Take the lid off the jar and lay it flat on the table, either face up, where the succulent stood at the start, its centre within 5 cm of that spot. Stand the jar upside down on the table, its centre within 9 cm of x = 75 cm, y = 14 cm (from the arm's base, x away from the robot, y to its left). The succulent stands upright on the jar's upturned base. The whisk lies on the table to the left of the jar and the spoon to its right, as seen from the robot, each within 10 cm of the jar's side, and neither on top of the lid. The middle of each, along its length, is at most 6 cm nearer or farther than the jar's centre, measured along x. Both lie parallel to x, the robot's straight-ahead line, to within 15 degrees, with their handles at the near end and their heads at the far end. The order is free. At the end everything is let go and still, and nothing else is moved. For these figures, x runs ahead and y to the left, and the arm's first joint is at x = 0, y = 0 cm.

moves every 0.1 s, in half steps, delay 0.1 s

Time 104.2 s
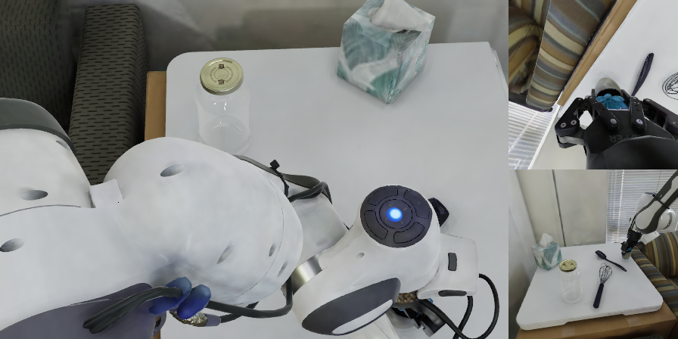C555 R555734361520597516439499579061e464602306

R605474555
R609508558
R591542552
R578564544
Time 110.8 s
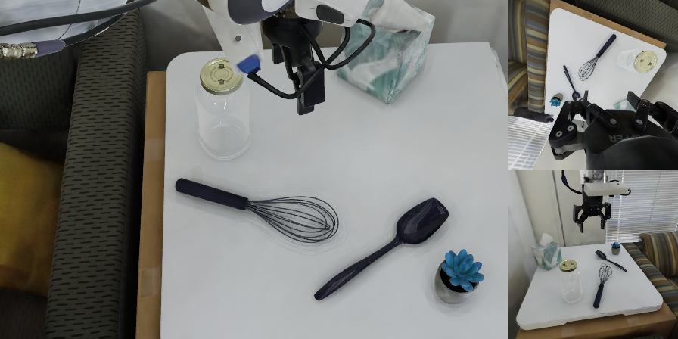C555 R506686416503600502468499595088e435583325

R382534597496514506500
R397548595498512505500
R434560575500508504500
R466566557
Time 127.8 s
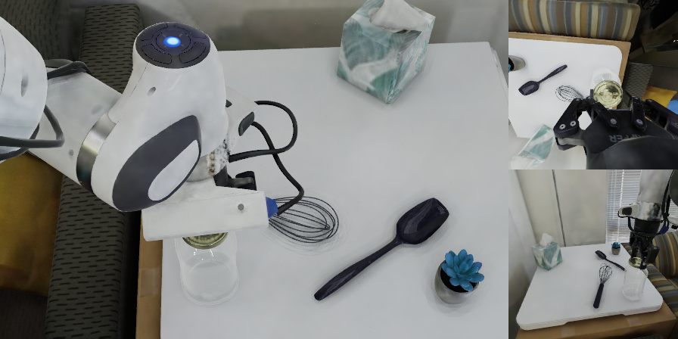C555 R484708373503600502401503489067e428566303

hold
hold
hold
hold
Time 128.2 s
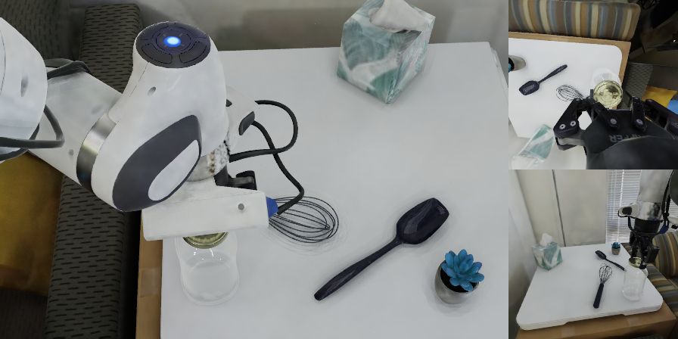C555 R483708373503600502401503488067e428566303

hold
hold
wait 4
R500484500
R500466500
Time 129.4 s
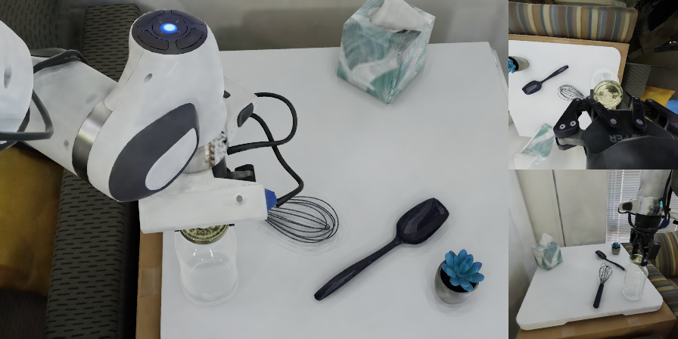C555 R483703373504600500401504489067e425565301

R499476503
R497488503
R497492503
R497492503
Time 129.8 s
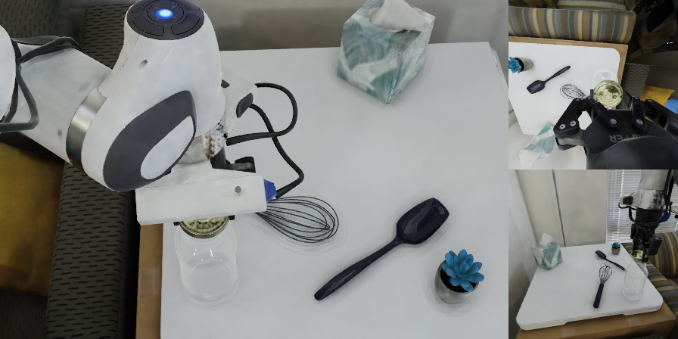C555 R484701373504600500401504490067e423563300

R499492503
R501494502
R500494500
hold
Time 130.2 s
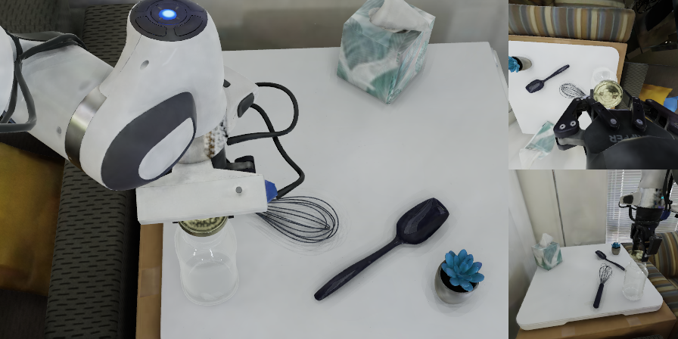C555 R483700373503600501401503489067e423563300

hold
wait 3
R518496496500504500490
R533488492500508500490
R573490484500520500490
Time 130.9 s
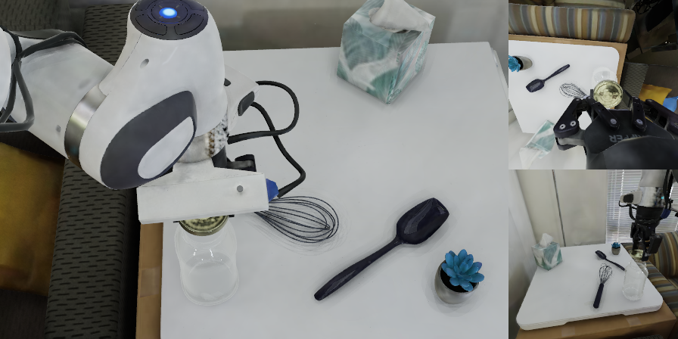C555 R484700373503600502401503489067e423563300

R608494480500530500490
R640510474500542500490
R659532476501554502490
R665558480499562503490
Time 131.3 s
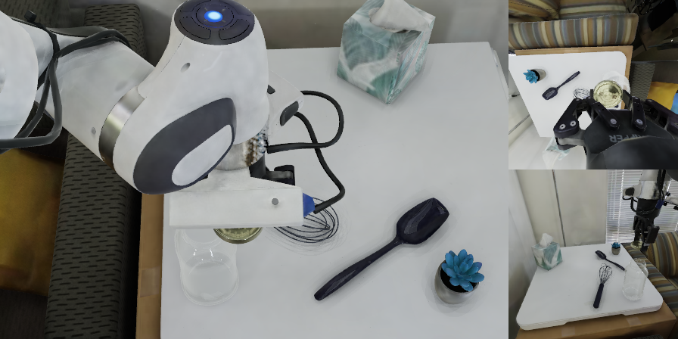C555 R498696367504600502400504502067e426564299

R667578484499566503490
R662598488499568503490
R658610489496568501490
R652626489496568501490
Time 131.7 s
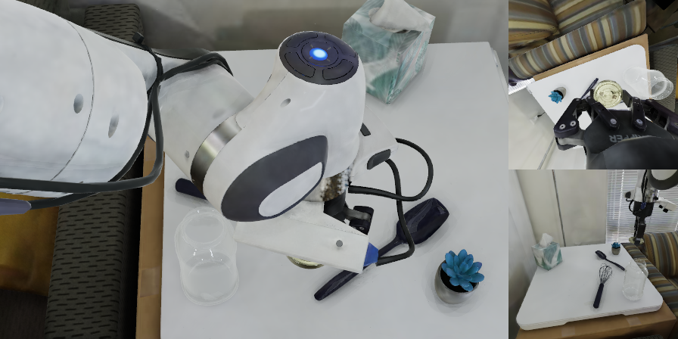C555 R520703362503600502406503533067e439572301

R645636489496568501490
R629644493496564501490
R616650498496560501490
R594648502496554500490
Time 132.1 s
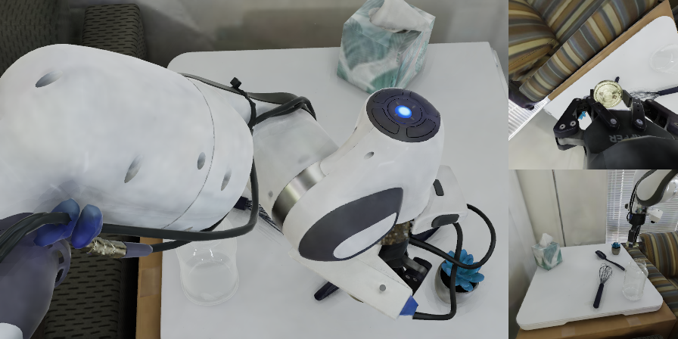C555 R540720357502600501423501564067e454588306

R579642505496546500490
R560626508495538498490
R548610510495530498490
R536590510496522495490
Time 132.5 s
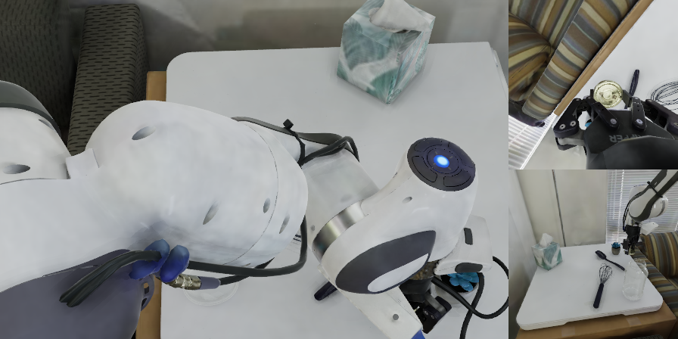C555 R548736356501600500436500577067e462602310

R527576509496516495490
R521562510496512495490
R518552508496508495490
R515546507495506493490
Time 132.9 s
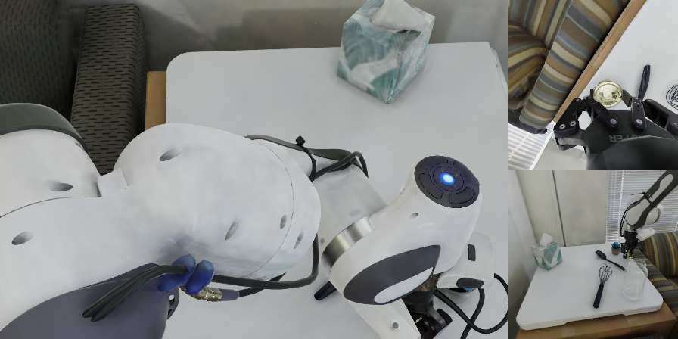C555 R550743357500600500440500580067e465608311

R512542504495506493490
R512538504495506493490
R510534503496506495490
R511530502496506495490
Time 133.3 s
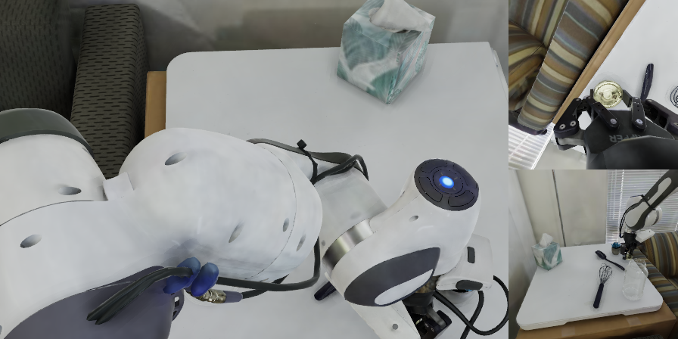C555 R550744357500600500440500580067e465610312

R510530503496504495490
R510530503496504495490
R509530501496504495490
R507528502496504495490
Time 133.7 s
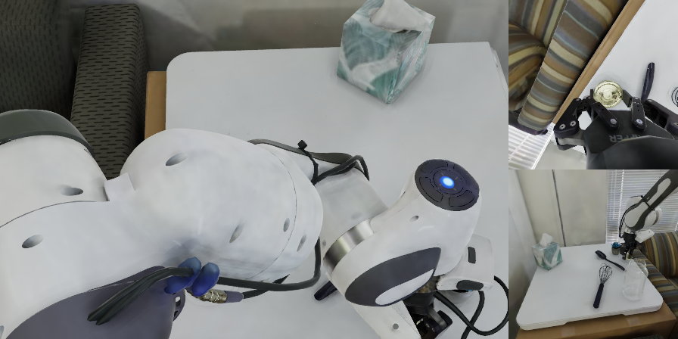C555 R550746357501600499441501581067e465611312

R507520502496502495490
R505510502
R504500500
R504494499
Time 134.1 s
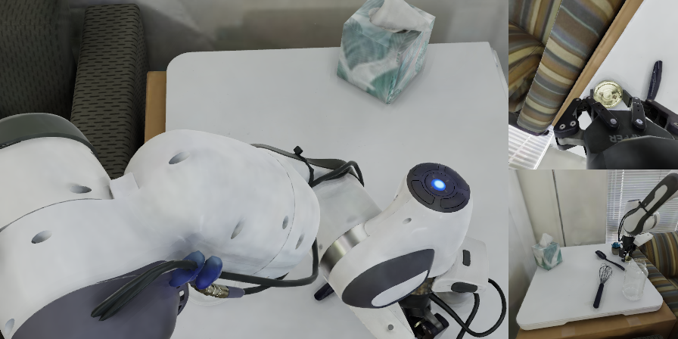C555 R551749358502600498442503581067e465614314

R502494495
R500496494
R496498495
R494498496
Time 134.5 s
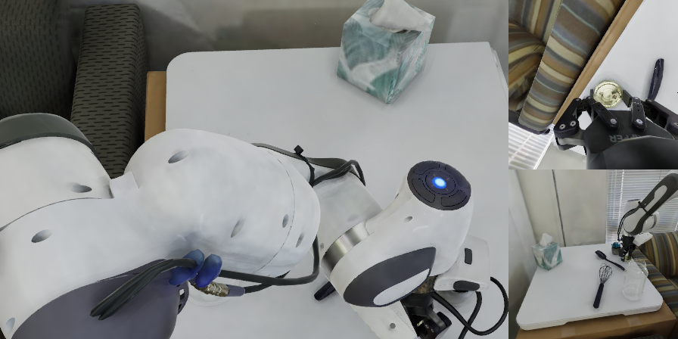C555 R552748358503600498442504581067e465614314

R495498498
R495498498
R495498498
R495498498
R495498498
R495498498
R495496498
R496496500
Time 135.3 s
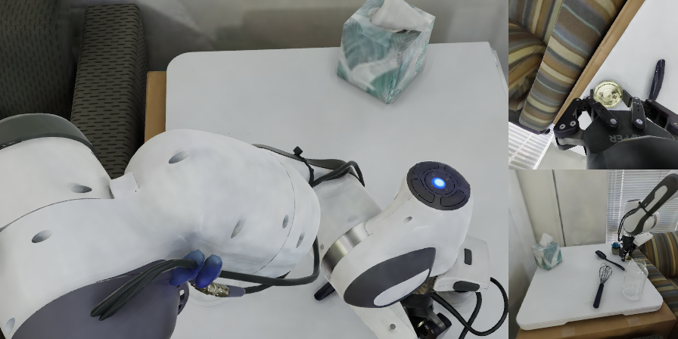C555 R552749357503600497442504581066e465614314

R496496501
R496494501
R496496501
R498496501
hold
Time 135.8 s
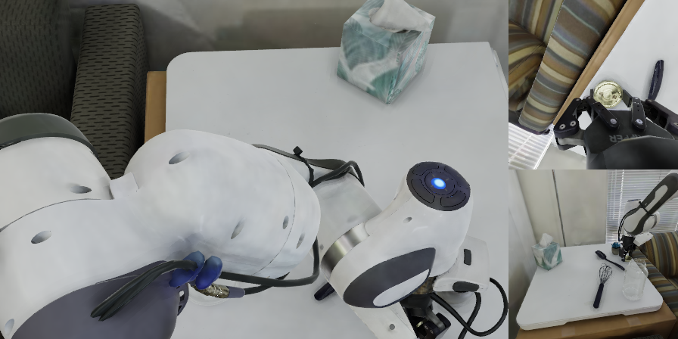C555 R551748357503600498442504581066e465614314

hold
hold
hold
R500500500500500500522
R500498500500500500522
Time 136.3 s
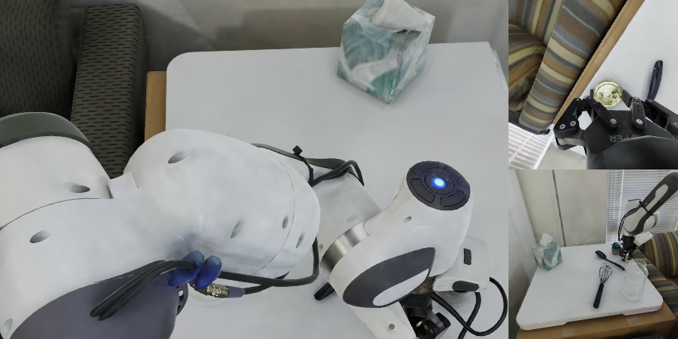C555 R551748357503600498442504581066e465613314

R500498500500500500522
R500498500500500500514
R500480500500502500505
R500462500
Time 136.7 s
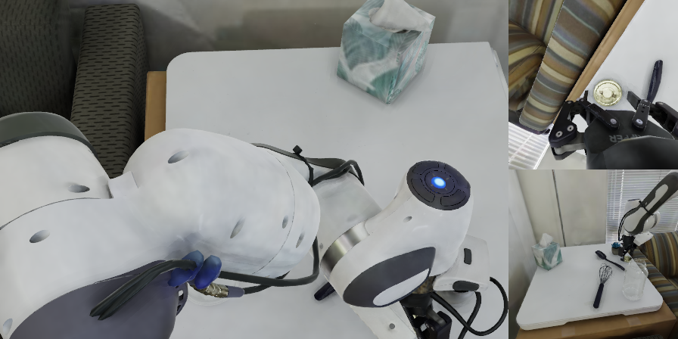C555 R551748357503600498442504581088e465612314

R489432510501510502500
R478408521501518502500
R451394548501530502500
R428388571499538503500
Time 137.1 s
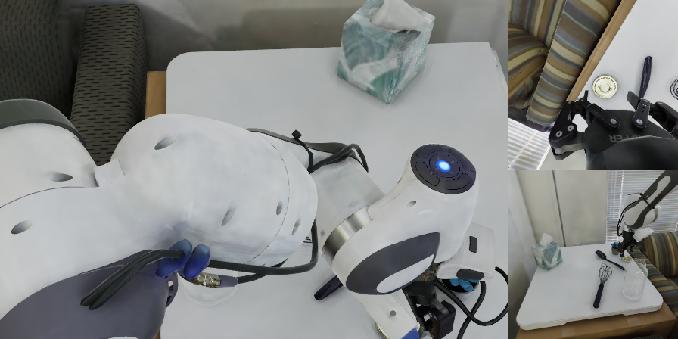C555 R551737360504600498447503585088e462606314

R404398593499546503500
R389408605499550503500
R383424605499556503500
R382436601499558503500
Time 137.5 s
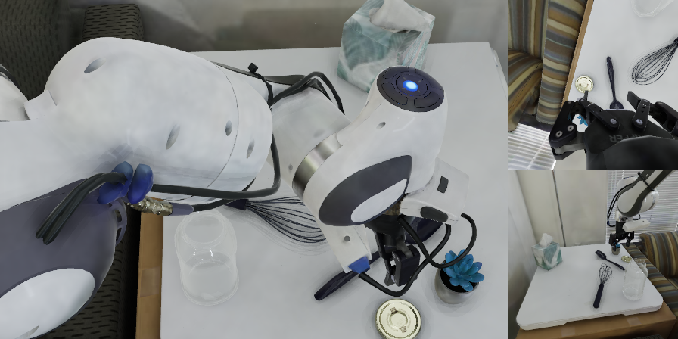C555 R537723376502600498468503595088e453596319

R380452597498560501500
R379462595500562500500
R374480593500562500500
R372492592501560502500
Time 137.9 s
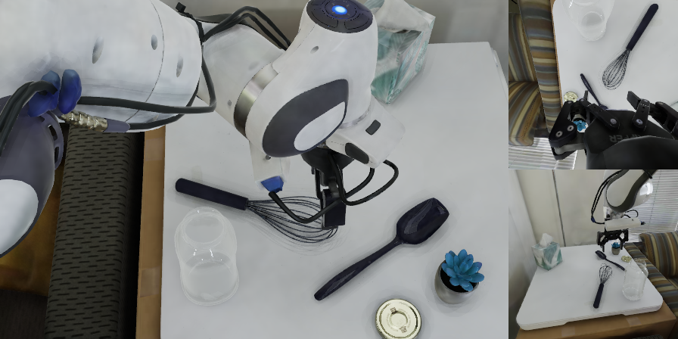C555 R521717390502600497493503600088e444590324

R370514582501558502500
R373530572501554502500
R387554552500548500500
R402572536501542497500
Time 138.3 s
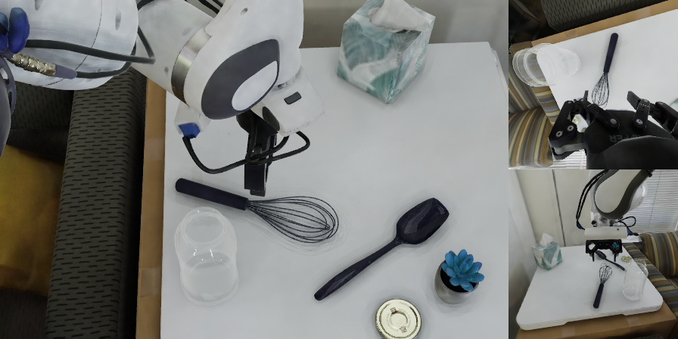C555 R497719404499600495523505597088e435588331

R439576520503532497500
R472578510503524497500
R499558509504514499500
R514538510506510498500
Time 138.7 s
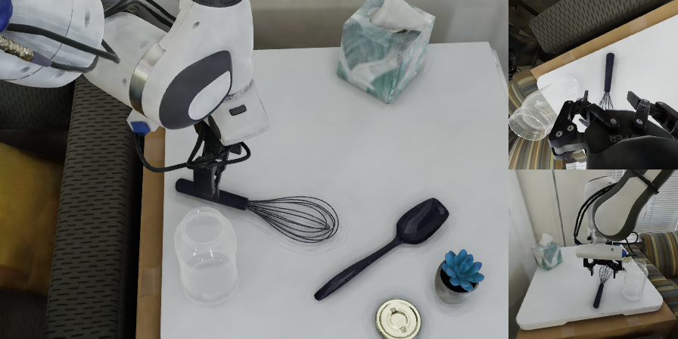C555 R487729404499600494534506594088e431589334

R518520515506506498500
R515512518506506498500
R513510519506504498500
R513510519506504498500
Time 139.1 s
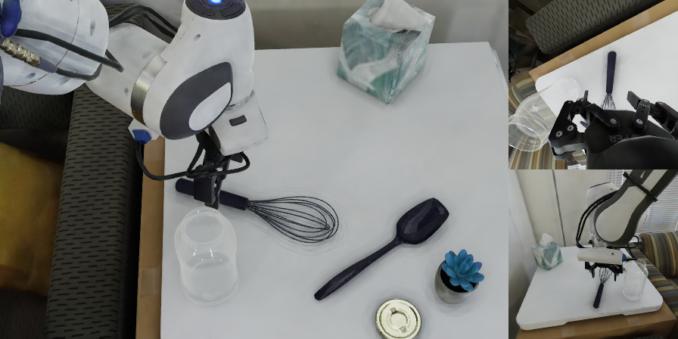C555 R488730404499600495536505593088e432591335

R513510517
R509510514
R506508511
R503506509
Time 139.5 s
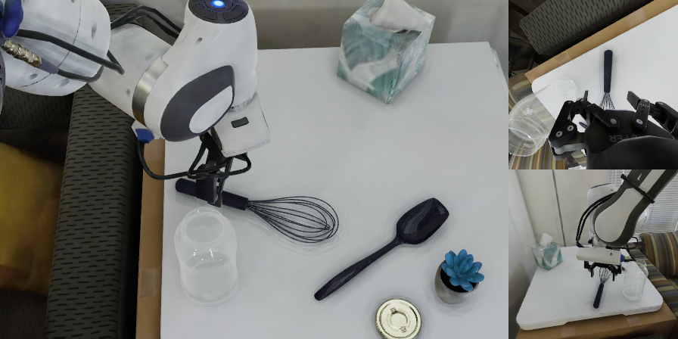C555 R489731405500600497538503592088e432592336

R502502506
hold
hold
R499496496
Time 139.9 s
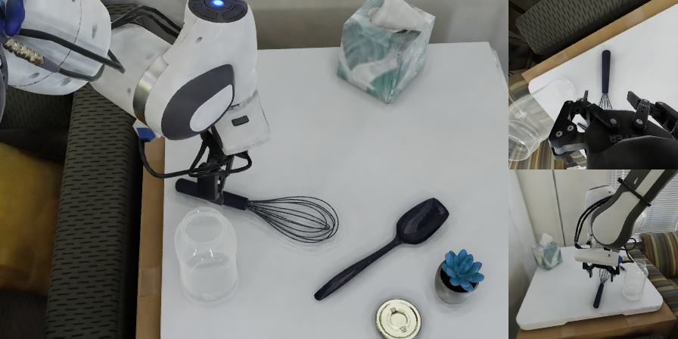C555 R490732407500600497538503593088e431593337

R499498496
R497498497
R497498497
R497498497
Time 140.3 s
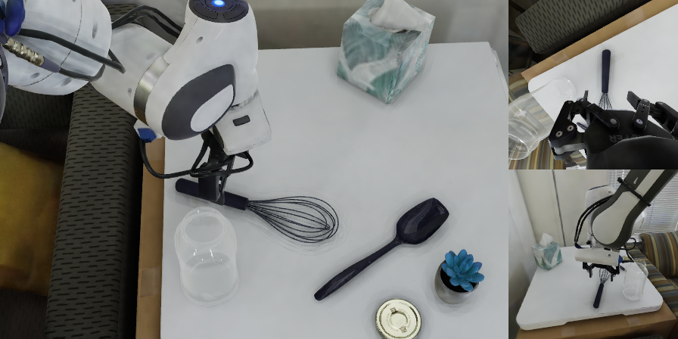C555 R490732407500600497537503593088e432593337

R497498497
R497498497
R497498497
R497498497
R497498497
R497498497
R497498497
R497514499498500501460
R498530501498500501460
R499554503498498501460
R500574506500498500465
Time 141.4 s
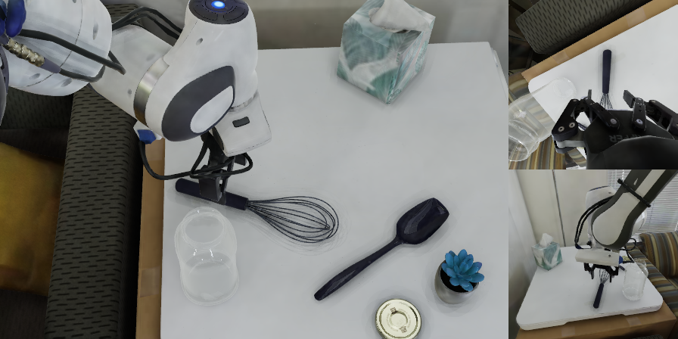C555 R489733405500600496537504593065e432594338

R502582512502498499475
R507580519504500499485
R509568520504500499494
R512554521
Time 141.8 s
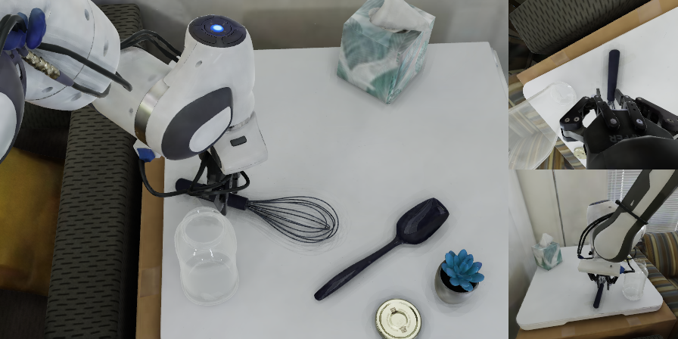C555 R488742405499600495536505593040e433598340

R500500500500500500500
hold
hold
hold
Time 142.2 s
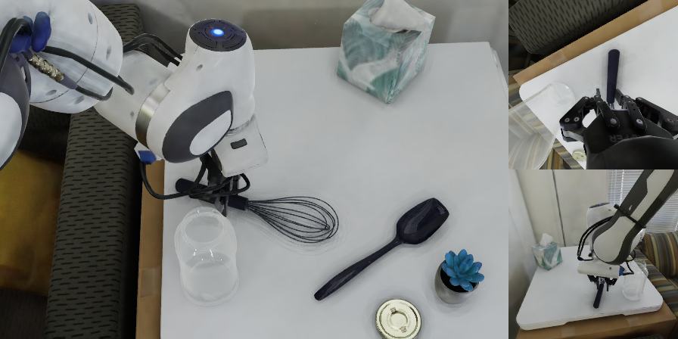C555 R488743405499600495536505593040e433599340

R501496504502498499500
R503496509506496500500
R506496511508496499500
R508494516508498499500
R509496520508498499500
R507496519508498499500
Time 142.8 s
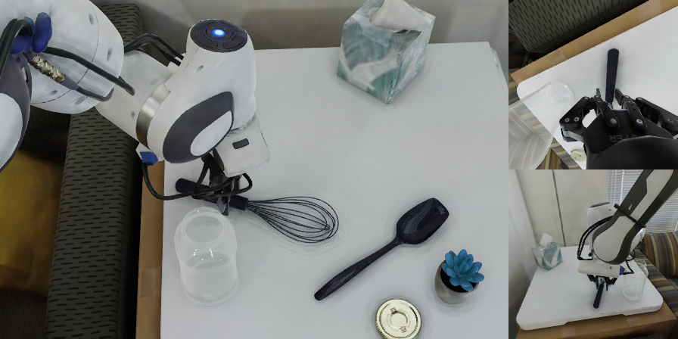C555 R489743405499600497535503594040e434599340

R504502518508498499500
R504510516506500500500
R505512513
R504518511
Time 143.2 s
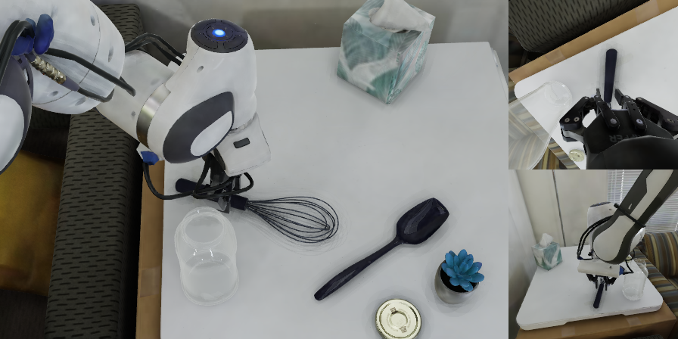C555 R489742406499600498534502594040e434599340

R504524511
R504526511
R505530513
R507532512
R507530514
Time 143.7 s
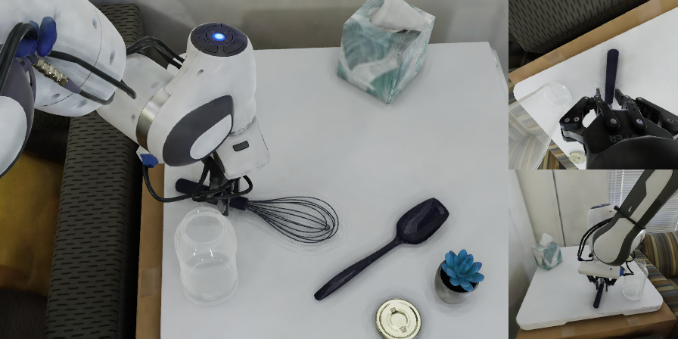C555 R488744406499600498534503594040e434600340

R508524516
R509518518
R509514518
R509514518
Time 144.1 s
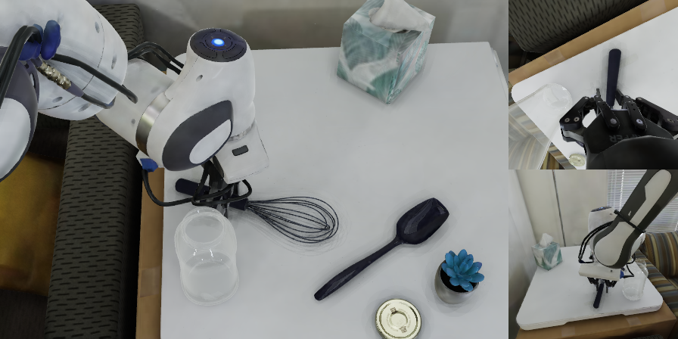C555 R488746406499600498534502594040e435601341

R507514514
R506512511
R504508505
R501502504
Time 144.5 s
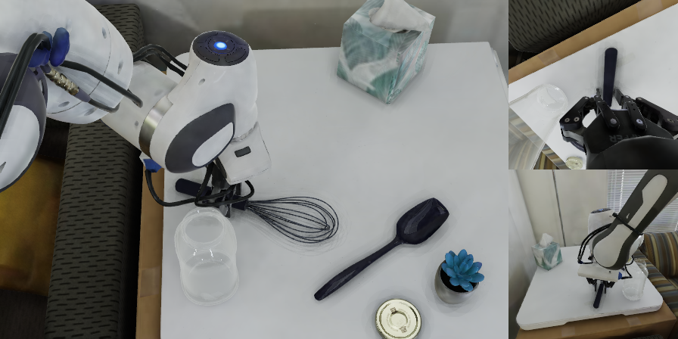C555 R489748407500600500535500594040e436603341

hold
R498496501
R497496499
R499496496
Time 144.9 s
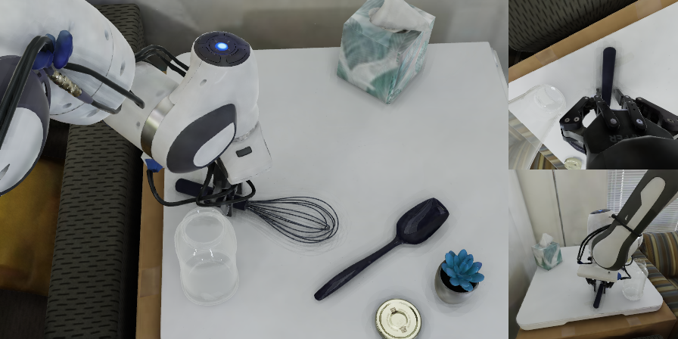C555 R489748408500600500534500594040e436604341

R499498496
R499498496
R499498496
R499498496
R499498496
R499498496
R499498496
R499498496
R499498496
R499498496
R499498496
R499498496
R499496496
R499496496
R499496498
R499496498
R499496498500500500461
R499496498500500500461
R499498498500500500464
R499498498500500500474
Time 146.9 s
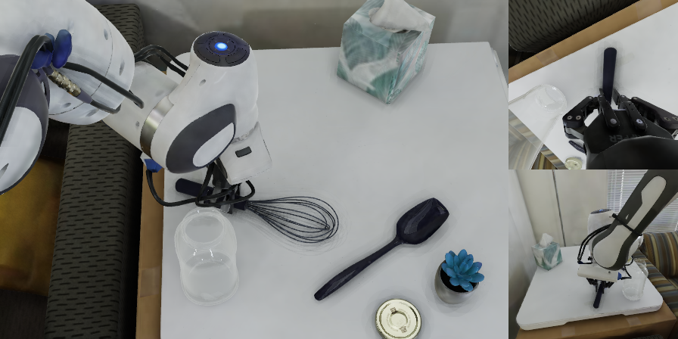C555 R489747408500600500534500594022e436603341

R500500500500500500478
R500500500500500500478
R501500502500500500478
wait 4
R501482502499496498490
R501464502499492498490
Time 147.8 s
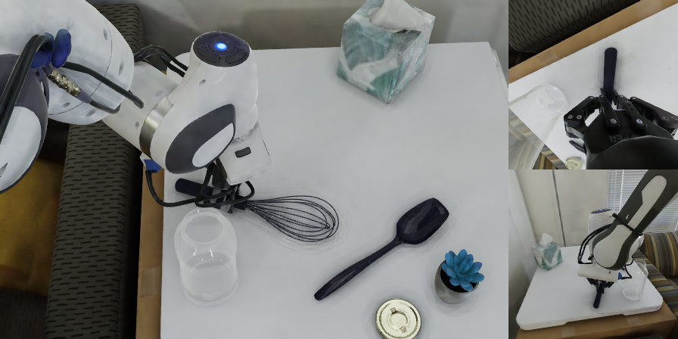C555 R489747408500600500534500594022e436602340

R508442510499472498490
R514428516498454501490
R526430529497434499490
R537438542497422499490
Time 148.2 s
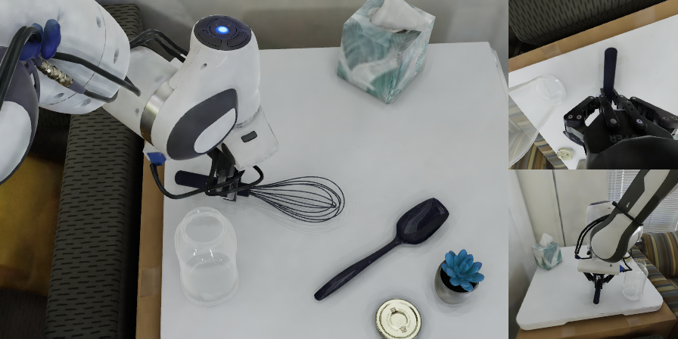C555 R491738410500600500516500599022e436599339

R548462555498416501490
R555486563498414501490
R558512564498420501490
R558536566499426498490
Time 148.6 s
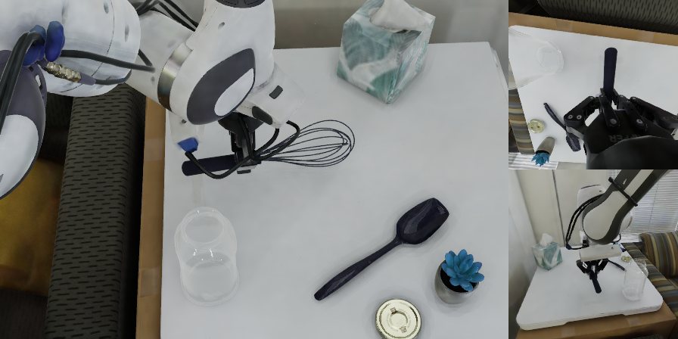C555 R496730417499600500474500597022e438600337

R552556560499438498490
R545566554499446498490
R537568542499456498490
R533566533499464498490
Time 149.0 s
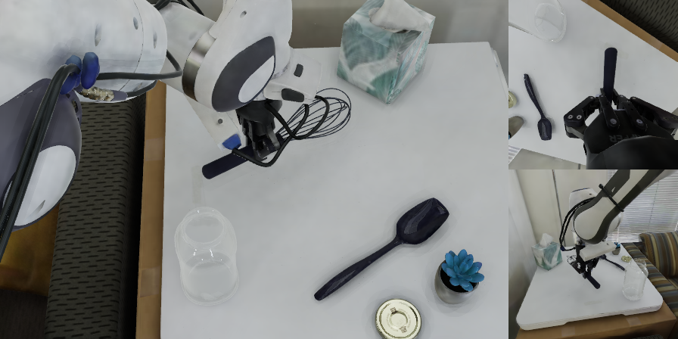C555 R500735423499600500447500585022e443608339

R528562524499474498490
R523556517499484498490
R520548514499490498490
R517542511
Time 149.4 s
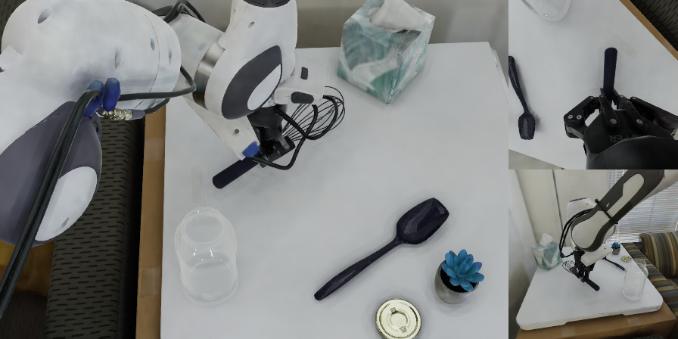C555 R502742425499600499438500578022e444615340

R517534511
R516530509
R514524508
R513522506
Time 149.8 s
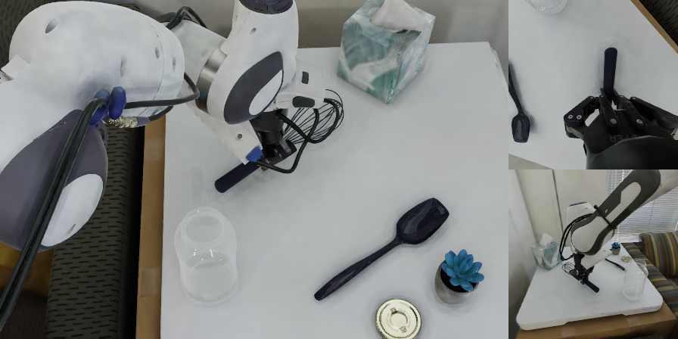C555 R502744425499600500437500578022e445618341

R513520506
R513518506
R513518506
R512516504
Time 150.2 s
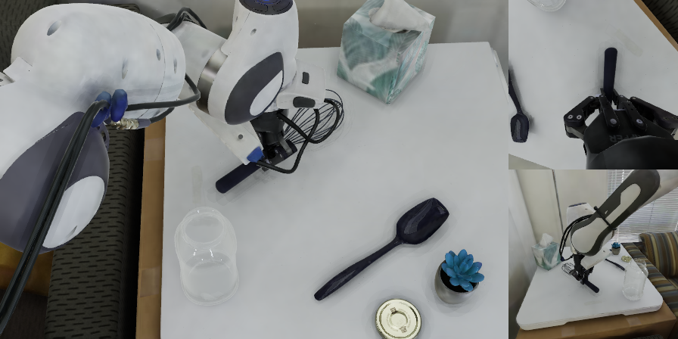C555 R503745426500600499436500577022e445619341

R508514504
R505508502
hold
R499496503
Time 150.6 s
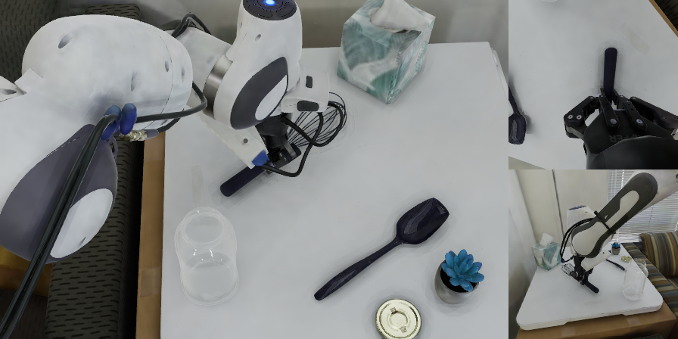C555 R504747426500600500436500577022e446622341

R496494501
R497496499
R497498497
R499498496
